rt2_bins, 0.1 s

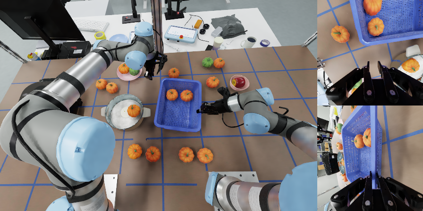R 441 -229 104, 11 66 -74, -13 -73 -67, 14. L 668 48 160, 0 0 -100, -95 32 0, 30. Camera 158 -17 806, 43 3 -90, -2 -100 -5

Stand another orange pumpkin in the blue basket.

0 128 128 128 128 128 128 255 135 156 126 128 128 129 169
